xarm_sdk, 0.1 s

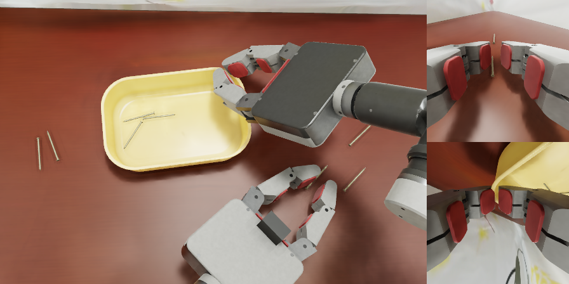R 634 52 58, 47 52 -71, -74 67 0, 9. L 440 -99 39, 60 -72 -36, -77 -64 0, 21. Camera 313 112 769, 27 -5 -96, -6 -100 3
right.set_servo_cartesian([633.6, 52.3, 57.5, -179.8, 44.6, -132.2])
right.set_gripper_position(75)
left.set_servo_cartesian([440.4, -99.0, 38.8, 179.6, -68.9, -49.9])
left.set_gripper_position(172)

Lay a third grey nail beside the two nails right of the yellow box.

right.set_servo_cartesian([633.6, 52.3, 57.5, -179.7, 44.6, -132.1])
left.set_servo_cartesian([437.2, -89.9, 33.8, 180.4, -72.1, -49.7])
left.set_gripper_position(171)
